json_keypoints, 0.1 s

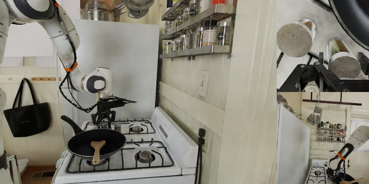R 494 138 59, 0 0 -100, -100 3 0, 62. Camera 76 -650 438, 64 75 -18, 77 -64 3
{"arm": {"points": [494.6, 138.4, 179.1, 535.2, 136.8, 59.0, 453.7, 139.5, 59.2]}}

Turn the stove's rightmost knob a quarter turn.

{"arm": {"points": [494.3, 138.5, 183.8, 535.0, 136.8, 63.8, 453.5, 139.1, 63.8]}}
